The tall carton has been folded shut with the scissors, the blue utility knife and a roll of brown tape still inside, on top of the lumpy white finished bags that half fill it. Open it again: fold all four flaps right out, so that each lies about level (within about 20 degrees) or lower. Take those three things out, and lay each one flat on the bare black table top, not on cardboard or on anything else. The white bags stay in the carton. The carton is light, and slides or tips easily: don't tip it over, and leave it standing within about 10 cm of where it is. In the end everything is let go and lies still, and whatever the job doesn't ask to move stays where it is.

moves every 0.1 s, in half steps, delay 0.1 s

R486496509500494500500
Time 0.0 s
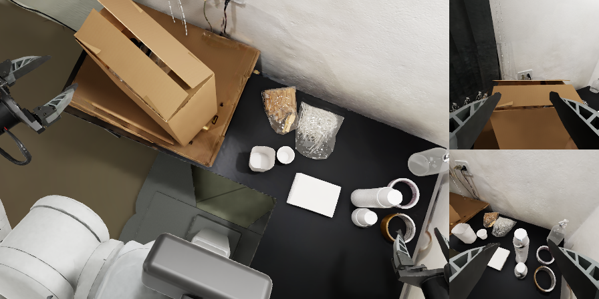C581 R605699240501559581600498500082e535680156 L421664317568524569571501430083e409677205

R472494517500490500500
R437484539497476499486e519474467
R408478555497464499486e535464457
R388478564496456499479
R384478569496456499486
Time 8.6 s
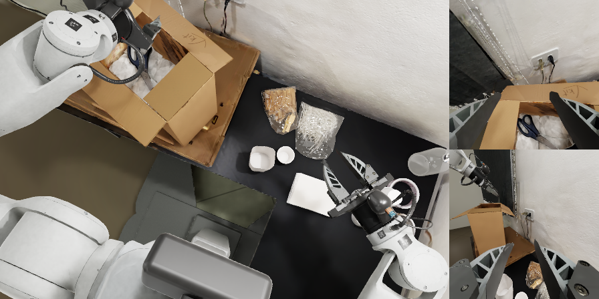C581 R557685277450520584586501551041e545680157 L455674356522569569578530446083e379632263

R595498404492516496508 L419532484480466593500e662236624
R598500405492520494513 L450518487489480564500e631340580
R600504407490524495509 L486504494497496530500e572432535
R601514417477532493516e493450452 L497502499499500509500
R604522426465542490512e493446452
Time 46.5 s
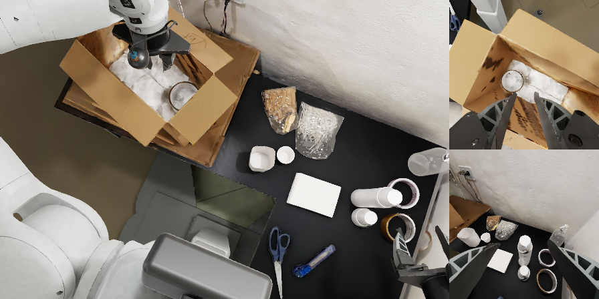C581 R601691241502559581600498499082e539662139 L464687325496599484403500524034e404602293

L500606494e524524522
L496616495
L499612492
L499602490
L500570494
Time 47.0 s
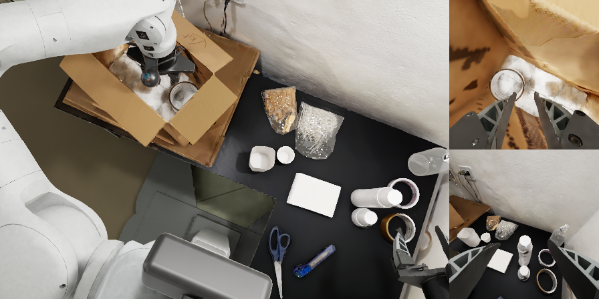C581 R601691241502559581600498499082e539662139 L464712325496599484403500524034e408609297

L501546496
L504520499
L504506499
L504500501
L504500501
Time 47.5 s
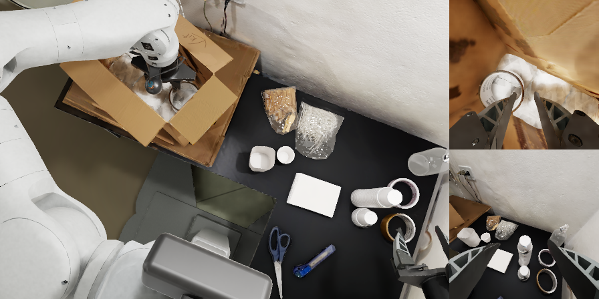C581 R601691241502559581600498499082e539662139 L463721324496599483403500524034e410613299

L504500501
L504500501
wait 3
L501512502
L501526502
L497542499
L497554499
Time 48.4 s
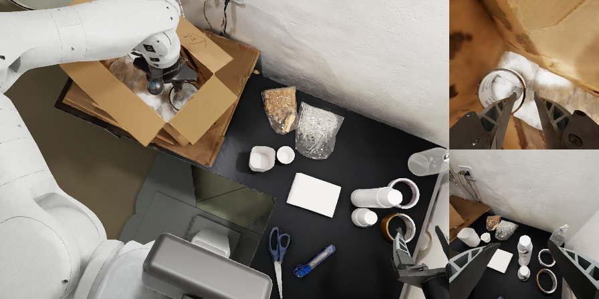C581 R601691241502559581600498499082e539662139 L464724325496599484403500524034e411615300

L497544497
L499530496
L500514500498500501467
L498506501498500501467
L500500500500500500481
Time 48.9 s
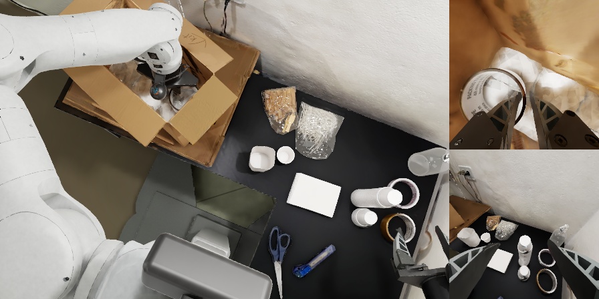C581 R601691241502559581600498499082e539662139 L464732325496599483403500524013e414619301

L499500498500500500495
L499500498500500500495
L500500500500500500495
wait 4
L496484501
L492470502
